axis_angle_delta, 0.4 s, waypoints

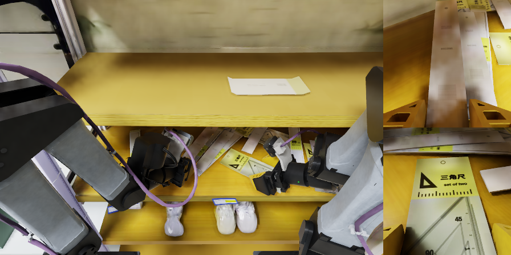R 256 -185 12, 54 68 -49, 78 -63 -1, 74. L 270 30 43, 74 -48 -47, -55 -83 -1, 34. Camera -155 6 526, 76 1 -65, 0 -100 -1

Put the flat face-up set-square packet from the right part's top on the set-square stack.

right position: -0.3 -0.4 2.4; rotation: 0.66 -0.58 -0.48 4.5; gripper: 6.4
left position: 0.0 0.0 0.0; rotation: 0.70 0.69 0.18 0.7; gripper: 2.7
